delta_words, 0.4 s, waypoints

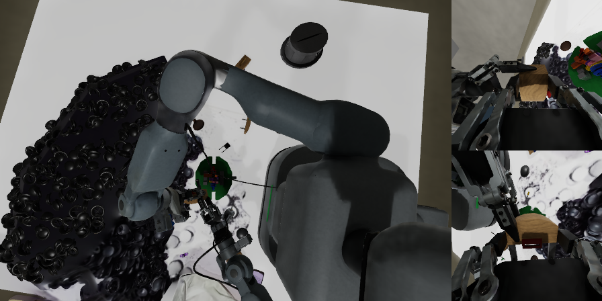R -118 861 -76, 37 93 -2, -89 35 -28, 84. L -94 851 -70, -48 21 85, 36 93 -2, 47. Camera 1187, 0 99 12, 100 0 0

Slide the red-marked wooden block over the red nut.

R down 1 tipaway 0 close 41 L right 1 up 2 tipleft 1 open 15
